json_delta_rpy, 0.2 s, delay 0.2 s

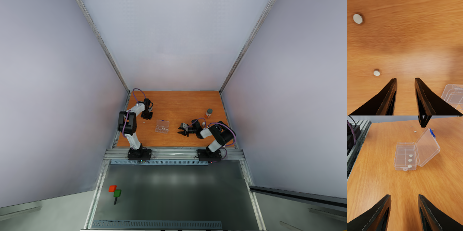R 202 -45 60, 15 90 -42, 98 -17 -2, 36. L 330 260 58, 2 1 -100, -11 -99 -1, 25. Camera -162 6 967, 50 0 -86, 0 -100 0

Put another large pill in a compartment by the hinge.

{"left": {"position": {"x": 15.1, "y": 10.1, "z": -3.0}, "rotation": {"roll": 0.0, "pitch": -0.2, "yaw": 0.3}, "grip": 0.28}}
